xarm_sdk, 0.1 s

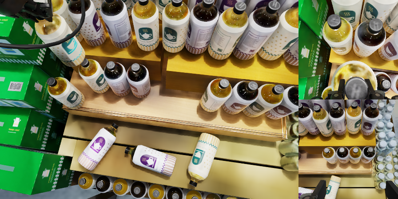R 380 -365 703, 48 1 -88, 0 -100 -2, 88. L 588 304 547, 36 7 -93, 17 -99 -1, 31. Camera 271 -47 953, 31 11 -95, 15 -99 -6
right.set_servo_cartesian([379.5, -364.8, 703.2, -179.0, -28.7, -0.8])
right.set_gripper_position(850)
left.set_servo_cartesian([587.8, 304.0, 546.7, -179.6, -21.8, 9.4])
left.set_gripper_position(303)

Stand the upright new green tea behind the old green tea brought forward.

left.set_servo_cartesian([588.3, 369.5, 546.8, -180.1, -21.8, 14.5])
left.set_gripper_position(0)
